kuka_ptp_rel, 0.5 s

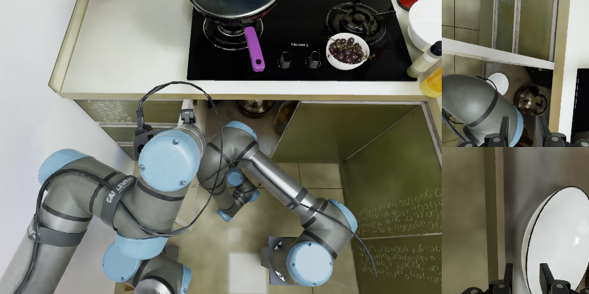R joints -42 -178 -110 46 61 -49, 532 -72 58, 65 0 -76, 76 1 65, 29. L joints -115 -56 -110 -75 104 -116, 295 60 837, 52 5 -85, 85 8 53, 29. Camera 32 -24 1409, 38 2 -93, 2 -100 -1

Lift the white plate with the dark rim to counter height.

R: PTP_REL {A1 -1.74, A2 0.64, A3 1.53, A4 -3.57, A5 2.67, A6 -0.68}
R: GRIP(28.6)
L: GRIP(29.4)
